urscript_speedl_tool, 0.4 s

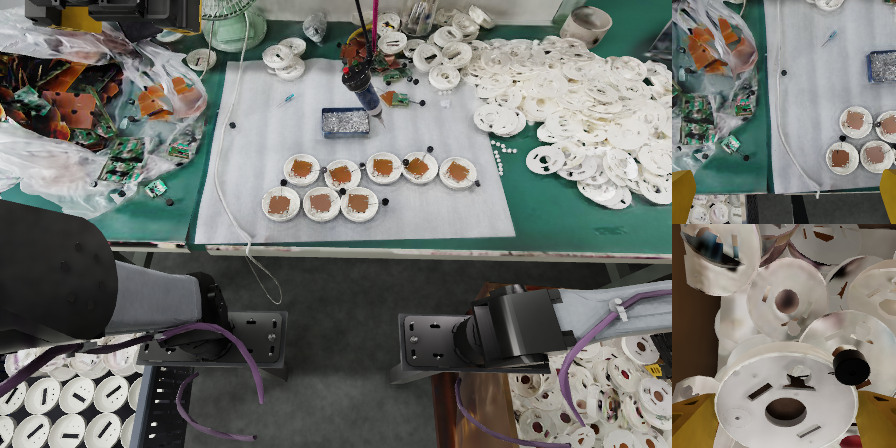R 615 749 103, -2 100 -1, 15 -1 -99, 65. L -212 246 369, 3 88 48, 100 -1 -4, 93. Camera 768, 0 89 45, 100 0 0

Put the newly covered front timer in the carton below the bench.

speedl(in_tool([0.001, -0.001, 0.001, 0.01, 0.00, 0.00]), a=5) # right
rq_move(27) # right
speedl(in_tool([0.000, 0.000, 0.000, 0.00, 0.00, 0.00]), a=5) # left
rq_move(0) # left
